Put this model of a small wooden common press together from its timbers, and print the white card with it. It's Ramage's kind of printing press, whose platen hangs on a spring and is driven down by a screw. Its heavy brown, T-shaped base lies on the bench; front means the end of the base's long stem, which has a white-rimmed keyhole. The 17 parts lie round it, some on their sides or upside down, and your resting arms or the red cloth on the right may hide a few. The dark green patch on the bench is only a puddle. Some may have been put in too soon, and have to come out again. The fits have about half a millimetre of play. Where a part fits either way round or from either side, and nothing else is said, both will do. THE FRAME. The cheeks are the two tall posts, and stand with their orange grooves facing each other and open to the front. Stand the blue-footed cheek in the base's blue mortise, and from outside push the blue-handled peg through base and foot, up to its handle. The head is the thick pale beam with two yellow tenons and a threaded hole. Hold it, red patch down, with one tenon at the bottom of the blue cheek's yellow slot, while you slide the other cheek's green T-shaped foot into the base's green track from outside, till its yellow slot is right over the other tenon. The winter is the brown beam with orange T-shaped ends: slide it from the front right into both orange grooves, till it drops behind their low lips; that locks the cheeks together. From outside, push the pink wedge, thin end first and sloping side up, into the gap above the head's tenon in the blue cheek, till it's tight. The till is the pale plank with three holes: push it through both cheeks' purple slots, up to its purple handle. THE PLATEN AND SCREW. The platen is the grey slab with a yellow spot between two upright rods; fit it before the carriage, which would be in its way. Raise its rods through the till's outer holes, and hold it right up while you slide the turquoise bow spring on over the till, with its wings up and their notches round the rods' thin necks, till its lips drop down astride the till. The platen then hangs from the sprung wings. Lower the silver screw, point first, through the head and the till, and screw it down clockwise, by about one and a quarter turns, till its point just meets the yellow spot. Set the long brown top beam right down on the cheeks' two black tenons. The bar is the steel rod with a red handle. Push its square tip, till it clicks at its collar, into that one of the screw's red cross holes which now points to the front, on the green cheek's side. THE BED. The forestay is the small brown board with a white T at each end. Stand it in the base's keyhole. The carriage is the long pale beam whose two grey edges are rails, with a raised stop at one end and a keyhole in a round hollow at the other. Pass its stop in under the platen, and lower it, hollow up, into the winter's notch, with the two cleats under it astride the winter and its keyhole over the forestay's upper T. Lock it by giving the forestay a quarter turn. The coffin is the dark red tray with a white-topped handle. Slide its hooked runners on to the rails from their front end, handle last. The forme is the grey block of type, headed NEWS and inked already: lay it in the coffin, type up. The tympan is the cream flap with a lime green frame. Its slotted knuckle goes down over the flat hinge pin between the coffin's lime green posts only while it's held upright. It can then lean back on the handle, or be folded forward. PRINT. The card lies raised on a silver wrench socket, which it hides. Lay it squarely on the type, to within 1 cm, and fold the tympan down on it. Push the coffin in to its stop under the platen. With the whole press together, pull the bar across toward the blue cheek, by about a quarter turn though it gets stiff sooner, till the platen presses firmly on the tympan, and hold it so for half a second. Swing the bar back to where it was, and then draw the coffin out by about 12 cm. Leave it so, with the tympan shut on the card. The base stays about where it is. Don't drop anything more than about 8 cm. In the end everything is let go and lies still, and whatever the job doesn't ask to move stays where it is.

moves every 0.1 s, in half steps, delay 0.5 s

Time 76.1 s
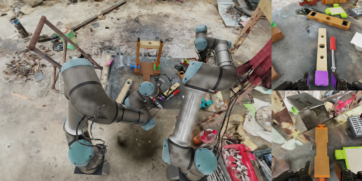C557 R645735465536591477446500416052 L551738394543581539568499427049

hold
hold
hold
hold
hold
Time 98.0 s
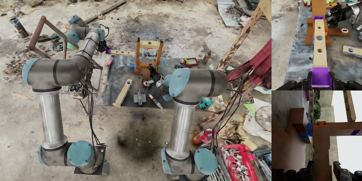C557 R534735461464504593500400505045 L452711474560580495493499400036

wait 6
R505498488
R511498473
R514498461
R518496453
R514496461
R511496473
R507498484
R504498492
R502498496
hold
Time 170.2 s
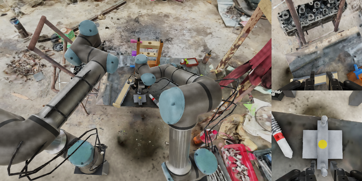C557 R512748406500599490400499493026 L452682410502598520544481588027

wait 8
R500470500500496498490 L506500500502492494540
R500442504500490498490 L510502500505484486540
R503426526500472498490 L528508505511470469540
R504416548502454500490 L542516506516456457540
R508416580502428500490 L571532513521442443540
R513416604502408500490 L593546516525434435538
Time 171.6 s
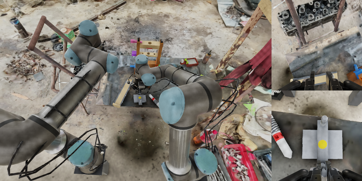C557 R512748406499599490400499493011 L452682410502598520544481588027

R517416617502392498490 L617564519529428427524
R519418619500384498490 L635576520528424423520
R523418615500378498490 L651586517530422421516
R523420607500376498490 L661594517530422421506
R524428597502378498490 L667600512530422421500
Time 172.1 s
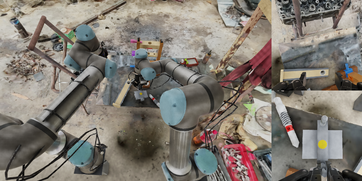C557 R513737412502600490404499471011 L459684412516594529520468593067

R524434587502382498490 L673602510530422419500
R521448571502396498490 L674600506530422419500
R517462559500410498490 L674598502530422417500
R512476539500438498490 L672590500530422417500
R507486526500460498490 L668584498530422417500
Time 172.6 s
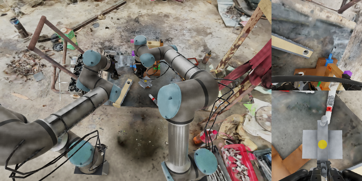C557 R516725429507600494439500420011 L481697416533577554467455583086

R505492514500478500490 L654572501530424421500
R502494508500490500490 L640562504529428425500
R502496504 L611548517525436433500
R500496504 L583538528521446443500
L553526526516462459500
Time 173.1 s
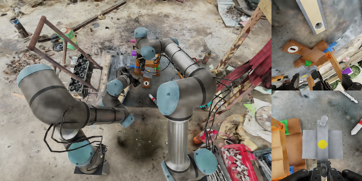C557 R518719439510600499482500402012 L508712418532552579422468553086

L531516519511476473500
L517508511505486486500
L508504506504494494500
L504502502
hold
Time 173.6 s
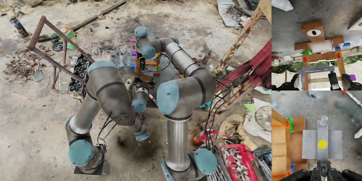C557 R518719440510600499487500401012 L526720421517531593402495519086

hold
hold
hold
hold
hold
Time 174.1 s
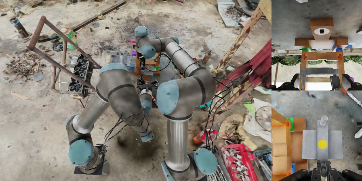C557 R518718440510600499487500401012 L528721422513528595401500514086

L503504520
L506510540502500498500
L506514554
L507516560
L506514554
L504512546
L504510536
L501506526
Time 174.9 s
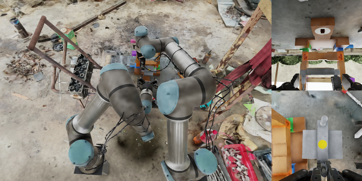C557 R518719440510600499486500401012 L528722424514527595401500514086

L501504516
L498502510
L498502506500500500460
L498502504500500500460
L498502502500500500460
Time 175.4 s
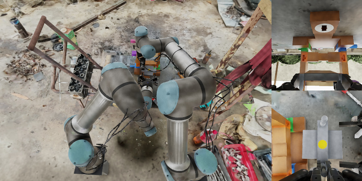C557 R518719440510600499487500401012 L529724431514527595401501514086

hold
L500500502500500500460
L500500500500500500460
L500500500500500500460
L500500500500500500460
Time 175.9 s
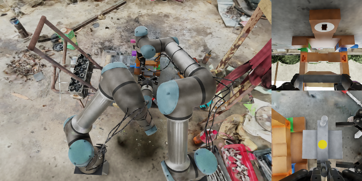C557 R518719440510600499487500401012 L529724433514527595401501514078

hold
hold
hold
hold
hold
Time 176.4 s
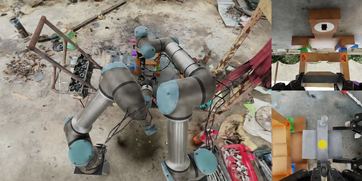C557 R518719440510600499487500401012 L529724433514527595401501514067

hold
hold
hold
R500500498500500500516
R500500498500500500516
R500500498500500500516
R500500498500500500516
R500500498500500500515
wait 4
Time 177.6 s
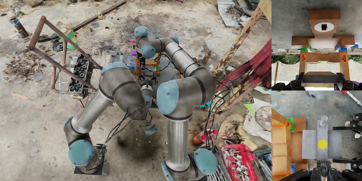C557 R518719440510600499487500401027 L529724433514527595401501514067

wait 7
R498468500
R494438500
R494412500500500500510
R494396500500500500510
R516418489500500500510
R537442480500500500510
R582480462498506498506 L499508516500496500490
R620510446498510496500 L495514532498494500490
R655538433494524490500 L494522546498492500490
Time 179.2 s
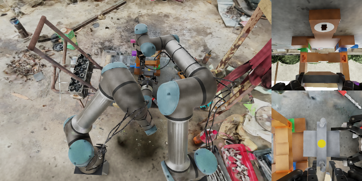C557 R518711440510600499487500401027 L529724433514527595401501514067

R677556422491538484500 L493528558498490500490
R690566417487552479500 L493530562498490502490
R698572413485562475500 L493532564496488502490
R702574413483572473500 L494526550498490502490
R704574413483578471500 L496518534498494500490
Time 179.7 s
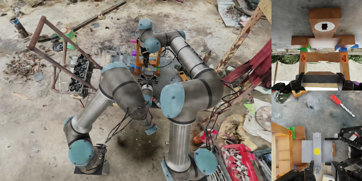C557 R528706435511599498484500401037 L529725435512527596401501513067

R706572412481582469500 L495512520
R708570414480586467500 L496508510
R708566414480584467500 L498506506
R710564416481580469500 L498504504
R710562416485560477500 L498504502
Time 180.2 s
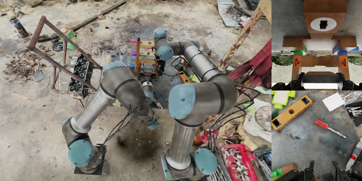C557 R557717423520597486455497411037 L528729443507528596400500508067

R712560418489542482500
R709560420492524490500
R705558421496514494500
R679560428498506498500
R655562433
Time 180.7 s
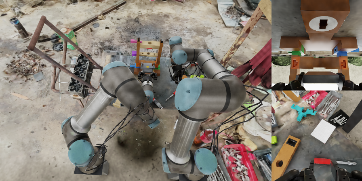C557 R589726410526591467421500438037 L528729444507528596400501507067

R606548451
R567534467
R537518482
R518510491
R510504496
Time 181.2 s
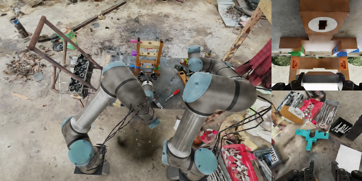C557 R619736399526589462415502447037 L528730445507528596400501507067

R504502498
hold
hold
hold
hold
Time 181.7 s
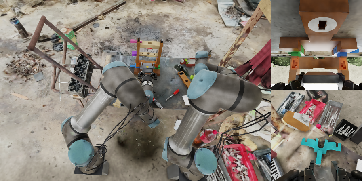C557 R627739395526589462415502447037 L528730445507528596400501507067

L503498512
L503498522500500502490
L504498542
L503502558
L503504572
L504504580
L504504582
L504504582
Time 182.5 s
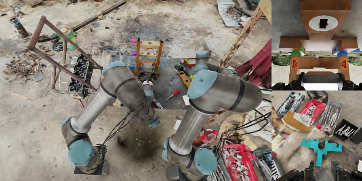C557 R627740395526589461415501447037 L528729446507528596400501507067

L503504570
L501504558
L500506540
L499506524
L499506514
